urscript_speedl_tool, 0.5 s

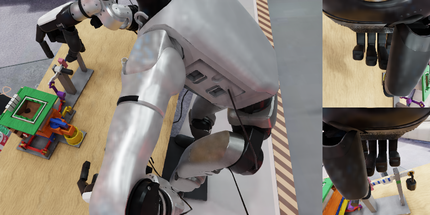R -306 547 484, -13 90 -42, -96 -1 28, 40, tips 6 81 206, -10 174 199, -14 79 131, -32 79 122, -51 87 115. L -162 601 190, -41 7 91, 79 -48 39, 60, tips -52 -76 189, -71 -190 183, -50 -79 119, -66 -78 108, -83 -83 96. Camera 879, 0 87 49, 100 0 0

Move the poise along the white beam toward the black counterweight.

speedl(in_tool([-0.008, 0.000, 0.022, 0.00, 0.00, 0.00]), a=5) # right
rq_move(167) # right
set_thumb([0.000, 0.000, 0.000]) # right
set_index([0.000, 0.000, 0.000]) # right
set_middle([0.000, 0.000, 0.000]) # right
set_ring([0.000, 0.000, 0.000]) # right
set_little([0.000, 0.000, 0.000]) # right
speedl(in_tool([0.000, 0.000, 0.000, 0.00, 0.00, 0.00]), a=5) # left
rq_move(104) # left
set_thumb([0.000, 0.000, 0.000]) # left
set_index([0.000, 0.000, 0.000]) # left
set_middle([0.000, 0.000, 0.000]) # left
set_ring([0.000, 0.000, 0.000]) # left
set_little([0.000, 0.000, 0.000]) # left
